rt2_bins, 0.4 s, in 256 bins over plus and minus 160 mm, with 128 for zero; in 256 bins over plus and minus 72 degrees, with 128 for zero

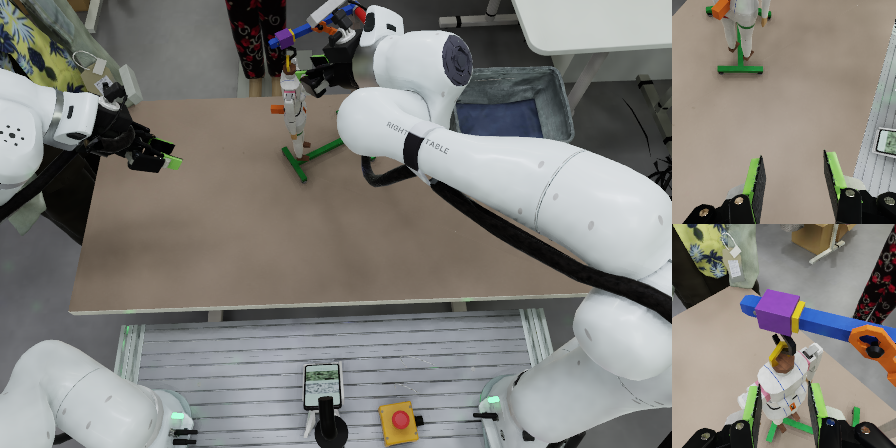R 554 24 370, 54 63 -56, 76 -65 0, 42. L 414 287 304, 13 -68 -72, -86 -44 26, 50. Camera -140 -8 1093, 45 -1 -89, -4 -100 -1

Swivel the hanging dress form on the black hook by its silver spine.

0 123 123 133 128 128 128 134 128 128 128 128 128 128 110
